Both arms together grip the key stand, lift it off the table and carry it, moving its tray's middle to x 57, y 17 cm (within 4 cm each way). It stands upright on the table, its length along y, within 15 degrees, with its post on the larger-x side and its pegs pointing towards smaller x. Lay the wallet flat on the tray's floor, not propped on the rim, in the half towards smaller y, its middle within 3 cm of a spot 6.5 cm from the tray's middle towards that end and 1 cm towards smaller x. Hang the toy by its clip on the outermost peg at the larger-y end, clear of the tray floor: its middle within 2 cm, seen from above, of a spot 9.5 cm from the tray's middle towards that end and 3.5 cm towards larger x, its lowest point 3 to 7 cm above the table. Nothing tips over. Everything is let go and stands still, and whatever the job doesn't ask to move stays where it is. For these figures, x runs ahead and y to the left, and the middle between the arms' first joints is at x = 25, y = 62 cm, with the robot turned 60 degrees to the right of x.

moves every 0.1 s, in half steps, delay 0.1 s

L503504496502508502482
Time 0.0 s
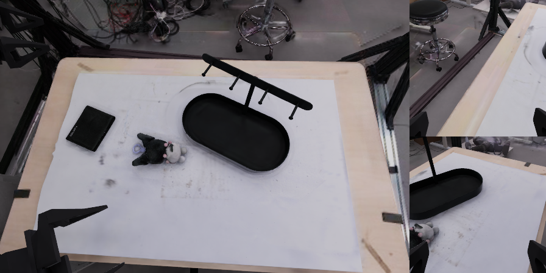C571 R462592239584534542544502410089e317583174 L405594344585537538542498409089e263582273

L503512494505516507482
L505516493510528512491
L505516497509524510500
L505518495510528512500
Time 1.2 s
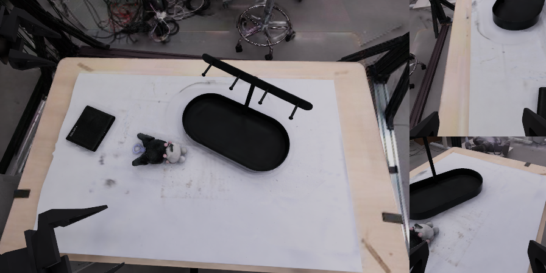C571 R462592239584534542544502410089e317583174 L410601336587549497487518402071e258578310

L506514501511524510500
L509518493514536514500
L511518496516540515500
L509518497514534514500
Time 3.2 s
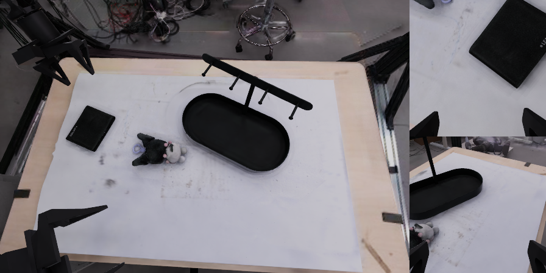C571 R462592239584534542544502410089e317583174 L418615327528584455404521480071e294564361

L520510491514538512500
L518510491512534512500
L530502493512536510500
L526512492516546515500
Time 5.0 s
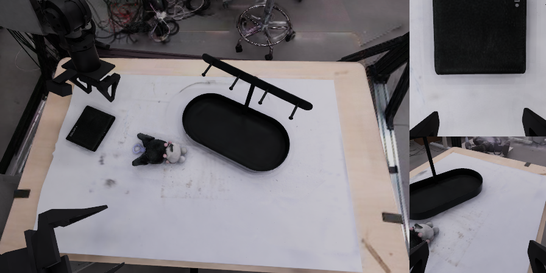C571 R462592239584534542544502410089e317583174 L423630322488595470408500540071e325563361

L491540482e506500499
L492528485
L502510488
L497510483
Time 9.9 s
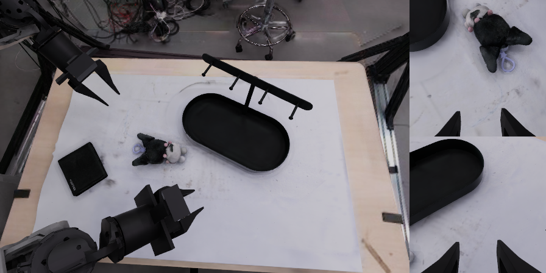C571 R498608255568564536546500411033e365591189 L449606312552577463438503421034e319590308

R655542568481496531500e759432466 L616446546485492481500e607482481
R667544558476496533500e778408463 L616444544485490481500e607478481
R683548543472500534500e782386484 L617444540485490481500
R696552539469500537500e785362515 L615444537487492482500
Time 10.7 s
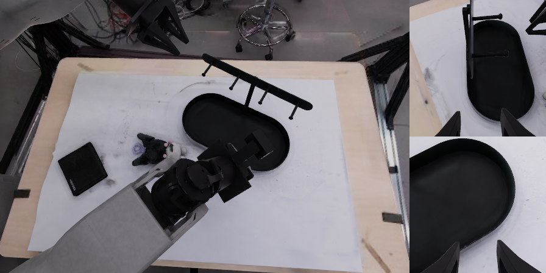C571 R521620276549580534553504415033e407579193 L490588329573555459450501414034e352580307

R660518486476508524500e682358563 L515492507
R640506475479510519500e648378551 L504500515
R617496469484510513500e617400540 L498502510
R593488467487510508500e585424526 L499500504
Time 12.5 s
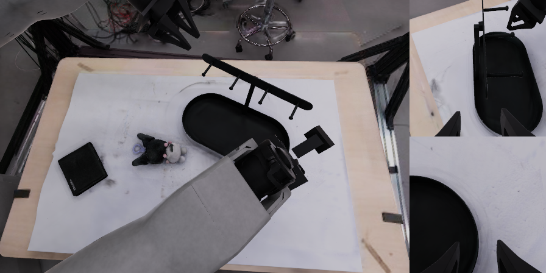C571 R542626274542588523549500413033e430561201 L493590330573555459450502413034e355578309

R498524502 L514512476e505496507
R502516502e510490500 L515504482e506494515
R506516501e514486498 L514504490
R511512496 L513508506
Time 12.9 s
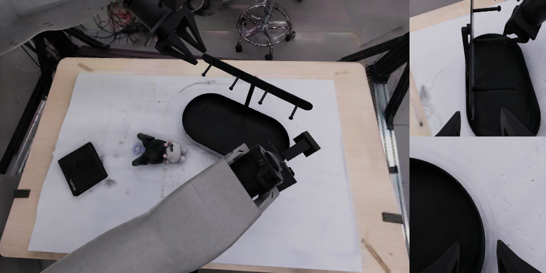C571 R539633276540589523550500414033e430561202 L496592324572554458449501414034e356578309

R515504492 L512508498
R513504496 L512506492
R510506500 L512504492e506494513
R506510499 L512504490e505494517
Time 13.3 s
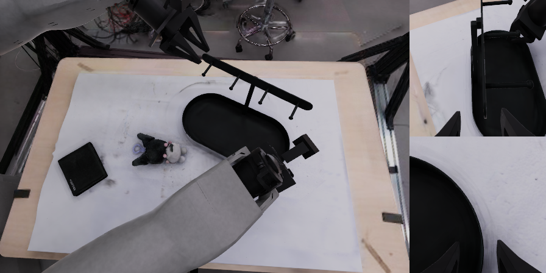C571 R541635274541588523549500413033e431560203 L498594325573555459450502413034e357577309

R503506505 L510504489
R503500509e510490502 L503504505
R505496505e511490498 L501500504
R506494499
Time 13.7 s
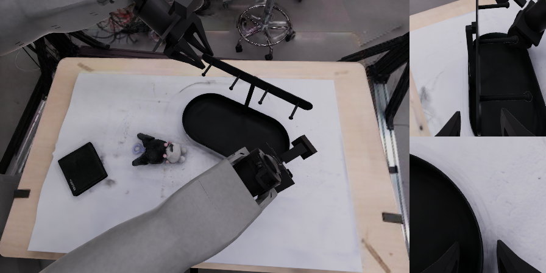C571 R541637276540588523550500413033e432559204 L499594323572555458449501414034e358577310

R507494495
R505496497
R505496497
R504496499
R503498496
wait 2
R500500498500500500466 L500500500500502500466
R500500500500500500466 L500500500500502500466
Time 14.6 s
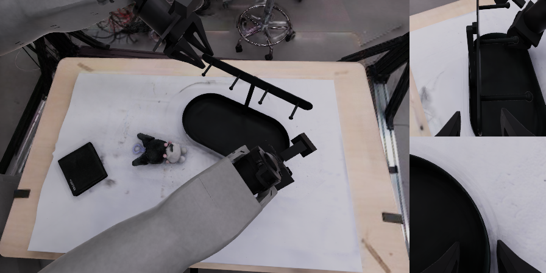C571 R541637276541588523550500413019e432559204 L499594323572555458449501414020e358577310

R500500500500500500481 L500500502500500500481
R498502502500498502491 L503502507
R498502502502498502491 L503502507
R497498504502498502491 L503502507
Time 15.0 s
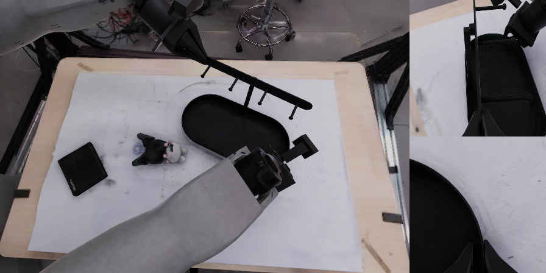C571 R542636275541588523549500413010e432558204 L499594322571554456448499415004e358577311

R497498504 L503500507
L503500507
L503500507
L501500504
L501500504
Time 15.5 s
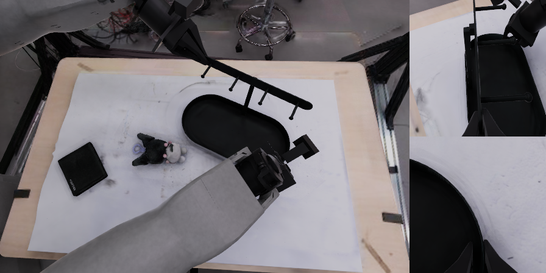C571 R542636275541588523549500413010e433558204 L499594322572554456448500415004e358577311

L501500504
L501502504
L501500504
L501500504
L501500504
L501500504
hold
L501500504
R498484502 L501482504
R498466502 L501466504
R495444505 L495444505
R494424513 L492422509
R479436531505494495491 L466434519502496498497e473508526
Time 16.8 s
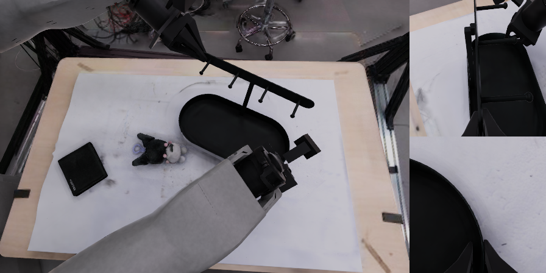C571 R540629273539590521549499413010e432559200 L498587322571555456449499414004e356577311

R461460542505490497491e497506469 L443458525502492498497e448522518
R448480546502488498491e497504471 L426482528500488500497
R465492529500492498491 L448496518498492502497
R467490529502492498491 L451498512498494500497
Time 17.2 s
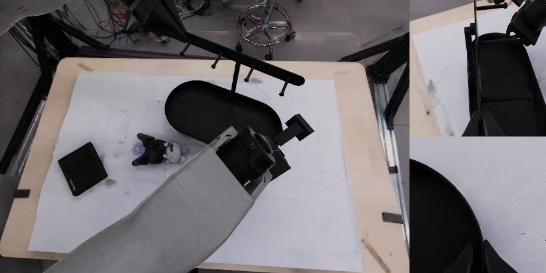C571 R532625280538589525555500416010e432560195 L487582326574555461454500411004e348581313

R458488534502492498491 L442486517500492498497
R447480548503490496490e499500480 L427484524500490498497
R460490534502492498490e508492479 L444490521500492500497
R462488532502490498491 L445494515498494500497
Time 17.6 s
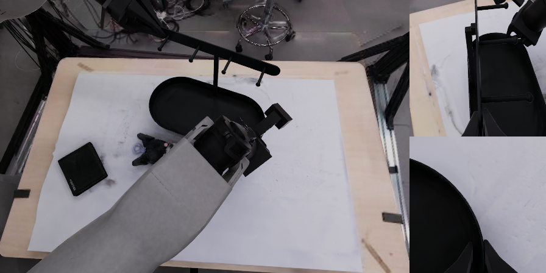C571 R522625287536589527560500420010e430562192 L475582330576556466459500409004e338585311

R460482532503492496490 L439488512498492498497
R448482542503490496490 L426486516498490498497e442520472
R458494532502492498490e511490486 L443494513498494500497e458514475
R459498528502494498490e515482482 L444498509498494500497
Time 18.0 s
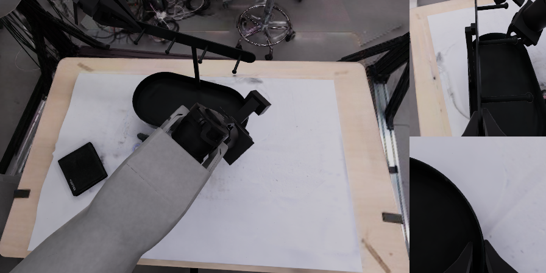C571 R513624293535589530564500424010e430562190 L464581333578556471465500406004e327588308

R461484526500492498490 L438492506498492498497
R453476537503490496490 L427482510499490496497
R464484531503492496490 L444488509498492498497
R459496528502494498490e514486490 L442496507498494500497
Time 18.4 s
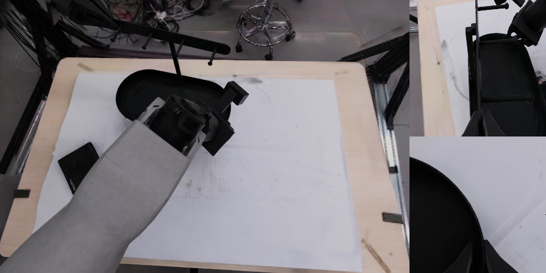C571 R505622297533589532569500428011e431560188 L452580334580554476471501404004e318591303

R448498532502492498490e518482491 L434500507498492502497e456508460
R447488536503490496490 L424496508498490500497e450508449
R469484527501492496490 L446490507500492498497
R463490526502494498490e512486500 L449496504500492498497
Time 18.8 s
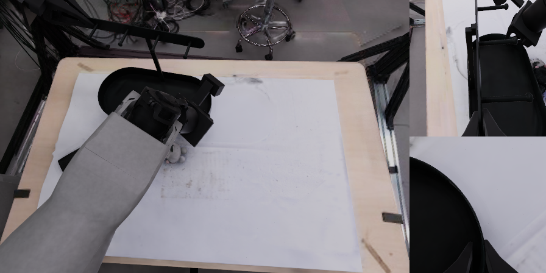C571 R494623302531589534574500433011e432559187 L440581336581555481477500403004e308592296

R448498530502492498490e514484498 L436500506498492500497
R445490536503490496490 L422498507498490498497
R463490528503492496490 L446496505498494498497e466500458
R467504525502494498490 L455510503498494498497e473498455
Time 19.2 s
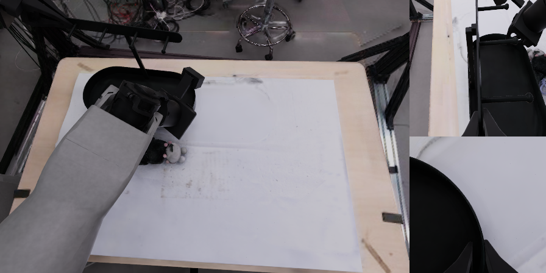C571 R484625307528589536578500437010e434558187 L428582337582555485482500402004e299592290

R468518523e511488510 L459522503
R464524522502496498490e514484511 L457524503498494500497
R483520515 L472524499
R504510513 L494516499
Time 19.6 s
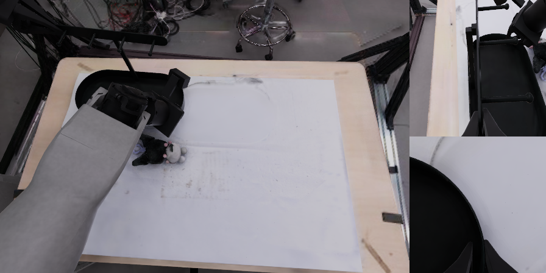C571 R477631309526589536580501440011e434557188 L421588338582556488486500401004e294591284

R511508510 L502514500
R505510507e512486510 L500514500
R503508507e515484509 L498510500
R511500510 L498506500
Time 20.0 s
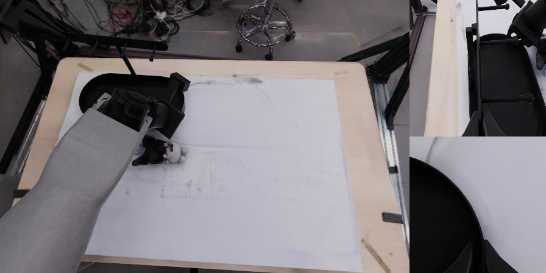C571 R477635309527589536580501439011e435556189 L421593338582556488486499401004e293591281

R508498512 L502504500
R507504509 L500506500
R505504507 L500506500e488500510
R503502505e509490508 Le490500511
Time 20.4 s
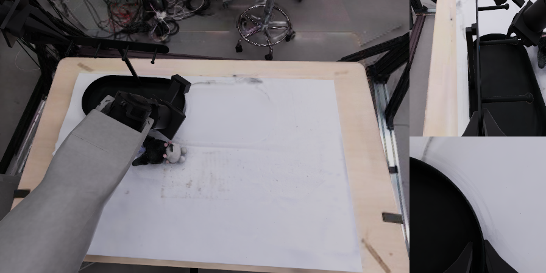C571 R479636310528589537580500440010e436555190 L421594338583554489486500401004e292591281

R501498504e509490506
R503496505 L496498499
R501496506 L496498497
R497498506 L496498497
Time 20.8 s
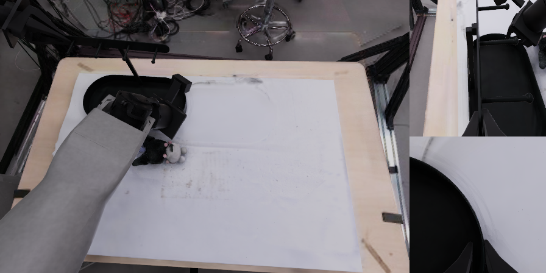C571 R479636310528588537580500439010e437554190 L421594338583554488486500401004e291591282

hold
hold
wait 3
R502498500500500500521 L500498498500500500527
R502500500500500500521 L500498500500500500527
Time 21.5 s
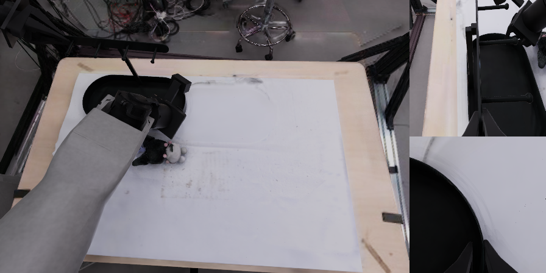C571 R478636310528588538580501439013e437554190 L421594339583555489487500401010e291591282

R502500500500500500517 L501500496498502500521
R505502497 L505504483496504499500
R505502497 L504502487
L501502492
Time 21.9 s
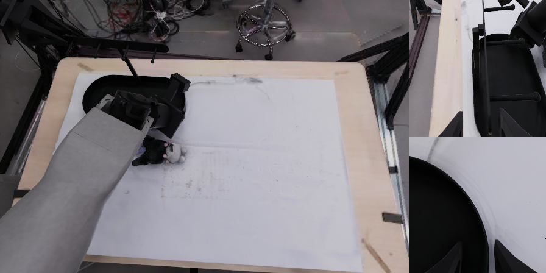C571 R478636311527588538580501440029e437554190 L421594339583554490487502401030e291591282

L501502496
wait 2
R500486498 L490494500
R498472498 L480488501
R496450497 L463476506
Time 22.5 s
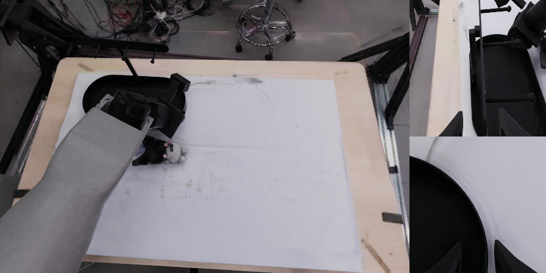C571 R477635311527589538580501440029e437554189 L420592339584554489486501401030e290591282

R501434494 L448470508
R503440492 L454474509
R503456492e523470486 L467482505
R499480494e517476493 L484492501
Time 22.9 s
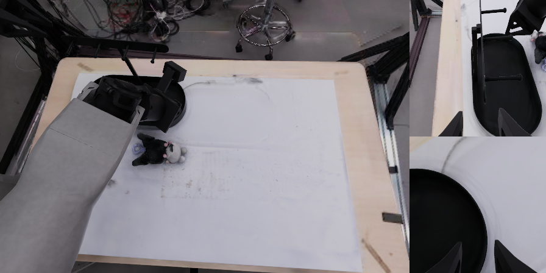C571 R477624310527588538580501440029e439551186 L412587340584554489487501401030e285590282

R505490497 L494498499
R508492499
hold
hold
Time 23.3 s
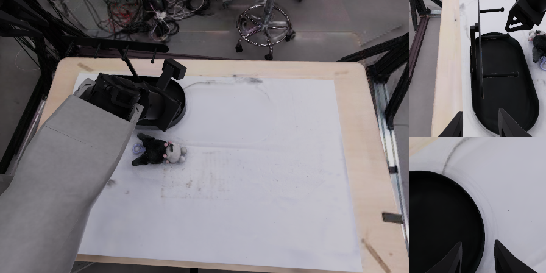C571 R477622309528588538580501440029e441549186 L411587340584554489486501401030e284590282

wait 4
R493500495500502502470 L499502496506506501470
R486500488501502504470 L498508489510512500470
R470500475503504509485 L496518473522528500484
R460502459502506511500 L496530463530538501500
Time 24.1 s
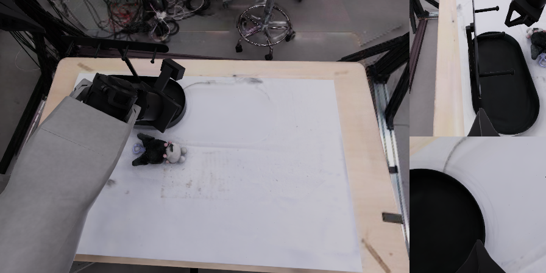C571 R475621308526588539579503439000e441548182 L411587337583554486478509403000e280589287

R452506449504508513500e495494444 L493536458536544502500
R450506447504508513500e496490440 L490538462538544500500
R454502446504506513500 L491536458536544500500
R456496450506508513500 L490538460536544500500
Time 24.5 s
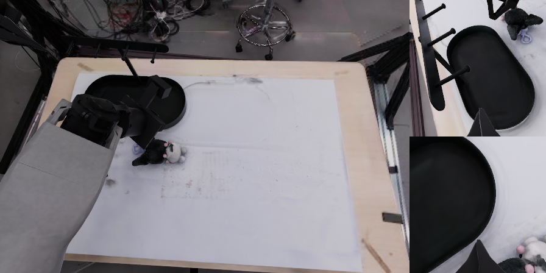C571 R465621299520589540575512435000e439548172 L410594328577558475450532420000e272586298

R452502449504508513500 L492536460538544500500
R448508447502506512500 L492536462538544500500
R448506449504506515500 L494534461538544500500
R450504447504508515500 L496532465538544500500
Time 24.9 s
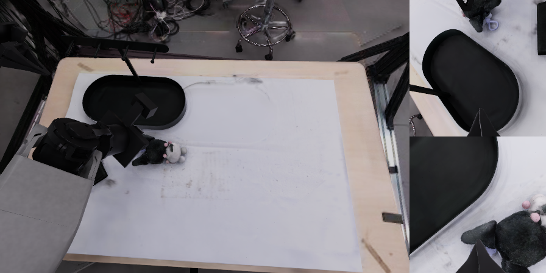C571 R455621290514589543570521432000e436548161 L408601318568566468429549450000e267582311

R454504448504508513500 L498530465539544498500
R454506448504508513500 L498530465537544498500
R450508447504508513500 L498532465537544498500e513482569
R450508447504506513500 L498530465539546498500e519482568
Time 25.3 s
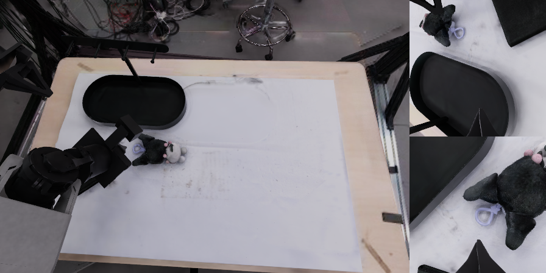C571 R446621280509589545564529429000e432546151 L407608308558574465419558489000e268579323

R450506447504506513500 L499528469539546498500
R452506447504508513500 L501526468539544498500
R452506447504508513500 L502528466537544496500
R452508447504506513500 L502528464537544496500
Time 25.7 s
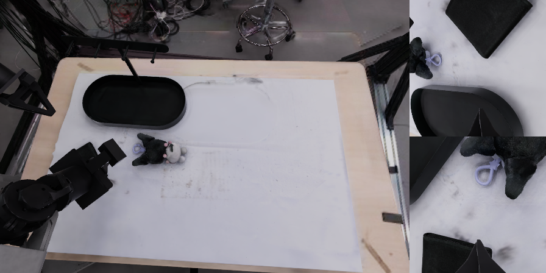C571 R436622270503588548558537427000e427544141 L406615299548582469424557532000e272577332

R452508447504506513500 L501528468537542498500
R452510447504506513500e466488448 L504526466537544498500
R461524457502506511500e468498462 L505534470533540497500
R467540466501504508500 L506542477531534497500
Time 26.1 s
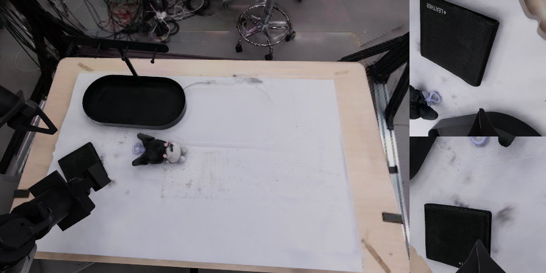C571 R428623262499586551551544426000e423541133 L405621291541588477440545566000e278577337

R477536478 L504540487521522497500
R486524488499502504500 L504532488512514498500
R494510497 L506516499506506499500
R496504501 L506504501
